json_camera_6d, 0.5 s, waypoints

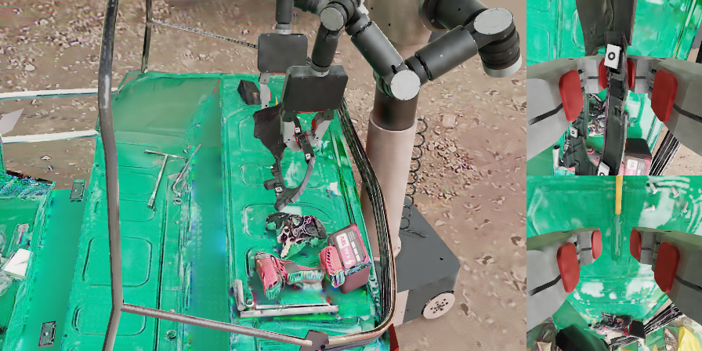R 48 -167 2219, -4 96 29, 100 2 7, 45. L 90 -74 1905, -16 66 74, 97 -4 25, 8. Camera 1344, 0 -76 -65
{"right": {"position": [0.048, -0.167, 2.219], "rotation": [-0.063, -0.292, 0.954, 0.997, 0.017, 0.071], "gripper": 0.045}, "left": {"position": [0.090, -0.074, 1.905], "rotation": [-0.195, -0.751, 0.631, 0.968, -0.044, 0.247], "gripper": 0.008}}

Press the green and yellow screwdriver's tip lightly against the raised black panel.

{"right": {"position": [0.049, -0.166, 2.220], "rotation": [-0.061, -0.294, 0.954, 0.997, 0.016, 0.069], "gripper": 0.045}, "left": {"position": [0.090, -0.074, 1.905], "rotation": [-0.196, -0.751, 0.631, 0.968, -0.045, 0.247], "gripper": 0.008}}
